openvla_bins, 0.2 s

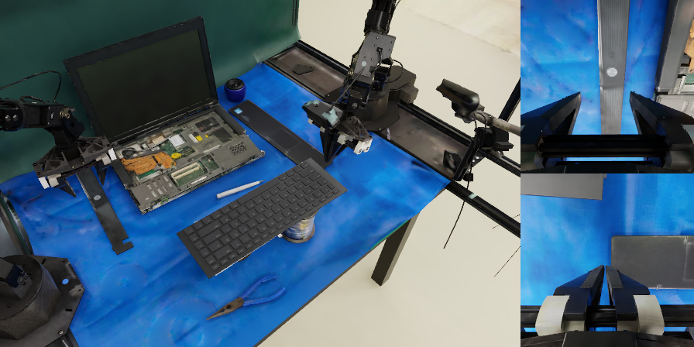R 165 -36 993, -25 82 51, -66 -53 53, 0. L -382 27 910, -1 66 75, 83 -41 38, 52. Camera 747, 0 -68 -73

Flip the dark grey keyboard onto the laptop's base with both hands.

128 128 128 128 128 128 0 129 129 128 129 129 127 211
